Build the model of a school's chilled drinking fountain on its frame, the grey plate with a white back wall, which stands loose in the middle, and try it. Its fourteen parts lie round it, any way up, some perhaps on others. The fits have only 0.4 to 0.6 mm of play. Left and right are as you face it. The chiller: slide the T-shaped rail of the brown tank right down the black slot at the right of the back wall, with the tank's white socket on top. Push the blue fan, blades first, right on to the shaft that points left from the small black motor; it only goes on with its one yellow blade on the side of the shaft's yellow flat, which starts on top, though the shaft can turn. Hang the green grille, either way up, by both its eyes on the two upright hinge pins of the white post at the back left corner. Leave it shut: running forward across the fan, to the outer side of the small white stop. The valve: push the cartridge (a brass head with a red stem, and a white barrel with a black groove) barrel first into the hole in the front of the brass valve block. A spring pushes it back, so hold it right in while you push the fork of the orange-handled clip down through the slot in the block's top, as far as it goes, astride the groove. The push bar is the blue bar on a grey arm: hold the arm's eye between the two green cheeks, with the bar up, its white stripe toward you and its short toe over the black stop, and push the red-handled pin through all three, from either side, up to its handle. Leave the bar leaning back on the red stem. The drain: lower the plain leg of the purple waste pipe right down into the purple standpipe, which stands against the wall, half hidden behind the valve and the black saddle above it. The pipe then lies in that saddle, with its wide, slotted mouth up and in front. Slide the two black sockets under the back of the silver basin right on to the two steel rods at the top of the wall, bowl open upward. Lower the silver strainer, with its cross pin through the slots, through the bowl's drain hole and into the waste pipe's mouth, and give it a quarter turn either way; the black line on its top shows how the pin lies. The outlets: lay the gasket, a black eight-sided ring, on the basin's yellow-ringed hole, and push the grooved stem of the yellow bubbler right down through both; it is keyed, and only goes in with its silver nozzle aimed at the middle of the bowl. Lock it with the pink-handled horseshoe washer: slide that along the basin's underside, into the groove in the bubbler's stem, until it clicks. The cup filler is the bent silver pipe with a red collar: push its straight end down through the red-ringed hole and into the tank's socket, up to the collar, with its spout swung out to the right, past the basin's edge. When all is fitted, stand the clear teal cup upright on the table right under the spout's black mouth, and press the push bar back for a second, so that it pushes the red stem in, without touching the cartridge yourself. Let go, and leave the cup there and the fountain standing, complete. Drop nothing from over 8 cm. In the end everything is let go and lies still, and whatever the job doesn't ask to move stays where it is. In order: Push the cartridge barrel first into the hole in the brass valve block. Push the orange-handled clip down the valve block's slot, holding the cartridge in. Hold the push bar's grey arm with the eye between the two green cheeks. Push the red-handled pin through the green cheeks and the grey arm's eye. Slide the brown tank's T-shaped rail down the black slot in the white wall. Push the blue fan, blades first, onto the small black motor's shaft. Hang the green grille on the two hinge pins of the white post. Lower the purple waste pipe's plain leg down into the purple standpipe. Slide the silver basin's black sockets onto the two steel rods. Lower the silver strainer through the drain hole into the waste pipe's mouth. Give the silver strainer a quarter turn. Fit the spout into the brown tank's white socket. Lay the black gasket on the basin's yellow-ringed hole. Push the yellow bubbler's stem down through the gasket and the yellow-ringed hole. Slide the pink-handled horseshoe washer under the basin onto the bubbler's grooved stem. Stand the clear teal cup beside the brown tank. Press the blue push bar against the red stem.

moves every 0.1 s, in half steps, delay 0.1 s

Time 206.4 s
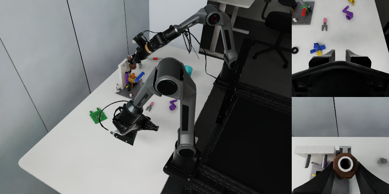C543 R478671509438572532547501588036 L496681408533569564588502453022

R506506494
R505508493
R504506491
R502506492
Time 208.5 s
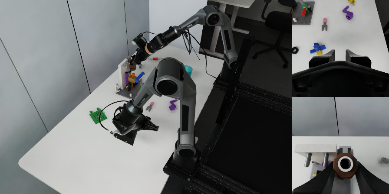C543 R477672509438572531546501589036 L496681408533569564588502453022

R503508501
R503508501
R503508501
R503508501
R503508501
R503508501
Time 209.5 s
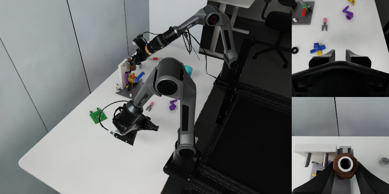C543 R478673509438572531546501589036 L496681408533569564588502453022

hold
hold
hold
R498494501
R498494501
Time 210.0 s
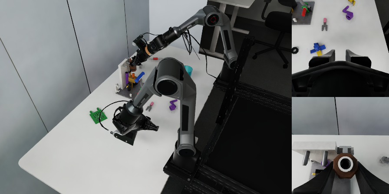C543 R478674509438572531546501589036 L496681408533569564588502453022

R501506502502500499490
R504516502502500496490
R503518501500504496490
R504518500497508495490
R504514502496504498490
R502510503496498500490
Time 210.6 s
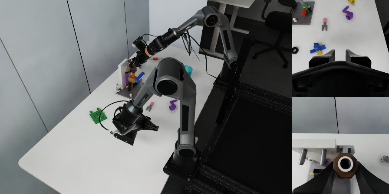C543 R478676509439573531546500589036 L496681408533569564588502453022

R503514505497496502490
R502516503500494504490
R503514501504502502490
R503514501504508500490
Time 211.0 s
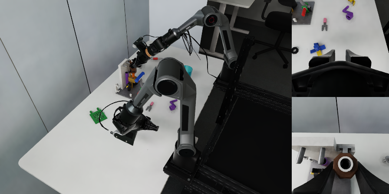C543 R478678509438573529544503590036 L496681408533569564588502453022

R502514503504510495490
R503512501505508493490
R502508503501500495490
R503506505498494497490
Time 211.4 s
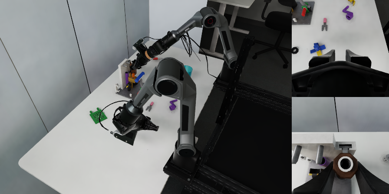C543 R478680508439573531547501589036 L496681408533569564588502453022

R502508503497494499490
R503510501
R503514501499504503490
R502516499502510503490
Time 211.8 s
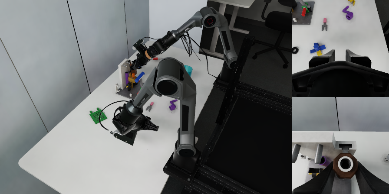C543 R478681509439573529545502589036 L496681408533569564588502453022

R503514501503508501490
R504510502506502499490
R503508505504496495490
R505508504503492494490
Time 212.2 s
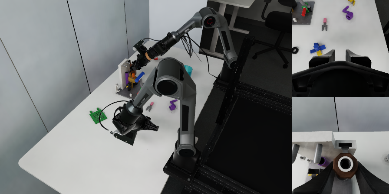C543 R478681509438572531547502588036 L496681408533569564588502453022

R504510502501496495490
R504510500498502497490
R506516499498504497490
R507520500497504495490
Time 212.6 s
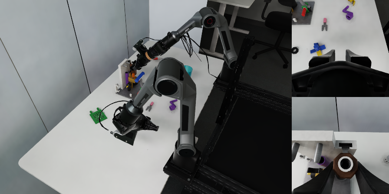C543 R478681509438572530545501590036 L496681408533569564588502453022

R508520502497504495490
R508518502500504496490
R504510502501504497490
R499500503500504500490
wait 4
R498500501500502500514
R498498501500500500510
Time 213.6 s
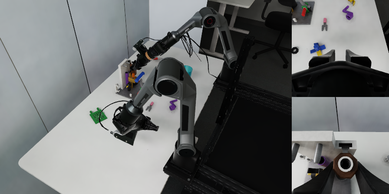C543 R478681509438572530545502589036 L496681408533569564588502453022

R498498501500500500508
hold
hold
hold
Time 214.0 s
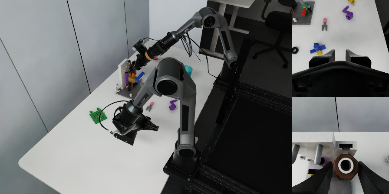C543 R477681509438572530546502589045 L496681408533569564588502453022

hold
hold
hold
hold
R508490498 L492506510494512501500
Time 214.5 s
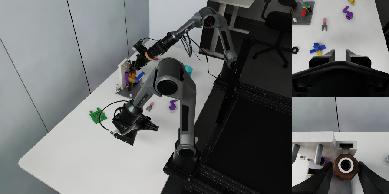C543 R478681509438572530545502589045 L496681408533569564588502453022

R518480494 L481514518486522504500
R524472490 L472522531479532508506
R532470488 L466528536476534510506
R531478489 L463530547475534512507
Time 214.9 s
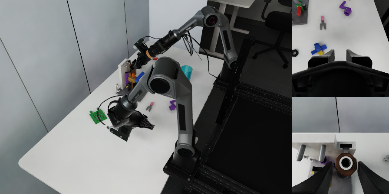C543 R479678508437572530545503589045 L493683411539574555581501442025

R525484492 L459532556476532514500
R519494496 L460534570481526516500
R513500499 L462536578484522516500
R511502498 L472538572489516513500
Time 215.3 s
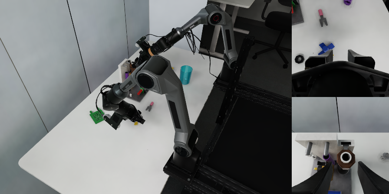C543 R481675506437572530545503589045 L487689421542583538569499428031

R511504498 L479538563492512510500
R509502499 L488534542495506507500
R510502501 L493530527496502505500
R507502500 L495518515
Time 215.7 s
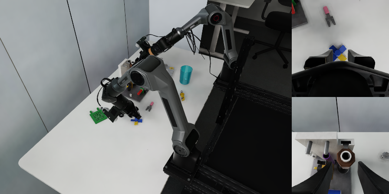C543 R482675506437572530545503589045 L484695430541586532564498423031

R504502500 L496508509
L494502506
L494502506
L496500505
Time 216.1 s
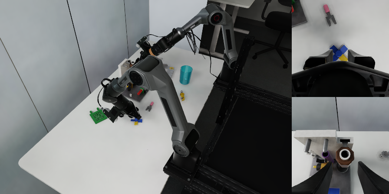C543 R483675506438572530545502589045 L484696431540586531564498423031

L496500505
L496500505
hold
hold
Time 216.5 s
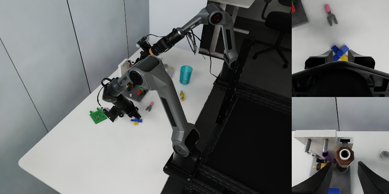C543 R483675506438572530545502589045 L483696431540586531564498423031

hold
hold
L503516501
L506528503
L507534505
